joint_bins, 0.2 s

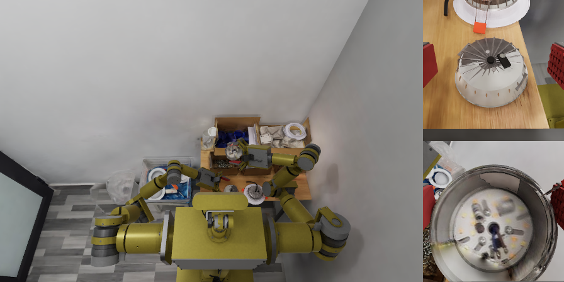R joints 156 -107 -75 -114 41 134 -76, 383 -61 334, 42 78 -47, 65 11 75, 80. L joints -113 -91 149 -115 -43 77 20, 323 -70 61, -7 -79 -61, -100 10 -1, 81. Camera -183 30 1258, 56 -1 -83, 0 -100 0

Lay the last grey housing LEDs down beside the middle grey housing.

128 128 129 126 130 130 126 213 128 128 128 128 128 128 128 255
